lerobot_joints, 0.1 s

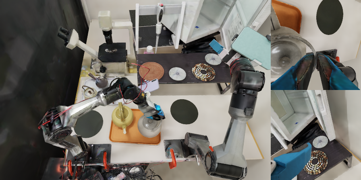R joints -14 53 -86 -11 59 165, 304 -394 439, 84 -38 -39, -50 -82 -28, 110. L joints -60 88 -81 -14 57 73, 115 -125 182, 2 -52 -86, 9 -85 52, 5. Camera -182 11 905, 54 -2 -84, -5 -100 -1
{"right_j1.pos": -14.2, "right_j2.pos": 53.2, "right_j3.pos": -85.9, "right_j4.pos": -11.3, "right_j5.pos": 58.9, "right_j6.pos": 164.5, "right_grip.pos": 78, "left_j1.pos": -60.1, "left_j2.pos": 88.1, "left_j3.pos": -81.4, "left_j4.pos": -13.9, "left_j5.pos": 57.0, "left_j6.pos": 73.4, "left_grip.pos": 3}

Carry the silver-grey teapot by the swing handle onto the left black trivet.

{"right_j1.pos": -14.2, "right_j2.pos": 53.2, "right_j3.pos": -85.9, "right_j4.pos": -11.3, "right_j5.pos": 58.9, "right_j6.pos": 164.5, "right_grip.pos": 77, "left_j1.pos": -60.1, "left_j2.pos": 87.4, "left_j3.pos": -81.7, "left_j4.pos": -13.9, "left_j5.pos": 56.8, "left_j6.pos": 73.5, "left_grip.pos": 0}
